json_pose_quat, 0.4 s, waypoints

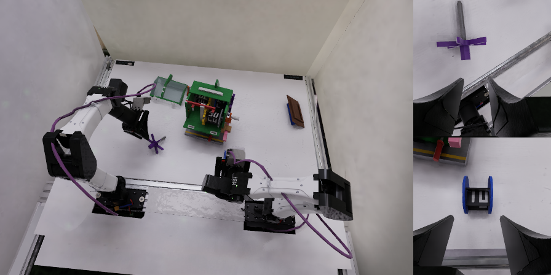R 153 -130 96, 87 -1 -50, 0 -100 1, 73. L 235 236 134, 7 -50 -86, -28 -84 46, 40. Camera -161 -50 922, 47 3 -88, 10 -99 2
{"right": {"position": [0.153, -0.130, 0.096], "rotation": [0.004, 0.866, 0.001, 0.500], "gripper": 0.073}, "left": {"position": [0.235, 0.236, 0.134], "rotation": [0.250, 0.957, -0.128, 0.070], "gripper": 0.040}}

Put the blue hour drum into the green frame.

{"right": {"gripper": 0.074}, "left": {"position": [0.232, 0.247, 0.106], "rotation": [0.232, 0.966, -0.083, 0.080]}}
